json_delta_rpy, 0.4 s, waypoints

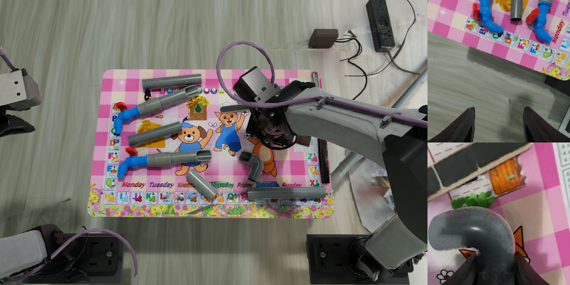R 280 -127 17, 17 -9 -98, -32 -95 3, 26. L 244 350 202, 11 -32 -94, -94 -35 1, 40. Camera 55 7 715, 27 0 -96, 0 -100 0

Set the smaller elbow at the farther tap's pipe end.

{"right": {"position": {"x": 2.9, "y": 2.2, "z": 54.5}, "rotation": {"roll": 0.7, "pitch": -0.8, "yaw": 0.0}, "grip": 0.25}, "left": {"position": {"x": 0.0, "y": 0.0, "z": -0.1}, "grip": 0.45}}
